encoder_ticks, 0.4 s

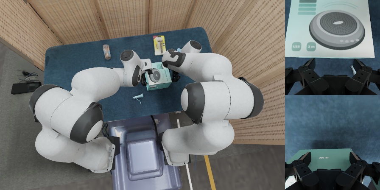R joints -10 6 4 -143 22 142 15, 449 -261 113, -6 25 -97, -99 -11 3, 85. L joints -27 10 -9 -137 -25 156 26, 434 -79 138, 4 -28 -96, -99 -11 -1, 85. Camera 20 -35 1074, 30 -2 -95, -8 -100 -1
1940,2118,2092,425,2298,3663,2217,85,1746,2165,1946,491,1762,3826,2343,85

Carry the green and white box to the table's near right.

1912,2171,2086,437,2354,3688,2144,85,1691,2301,1933,603,1786,3870,2296,85
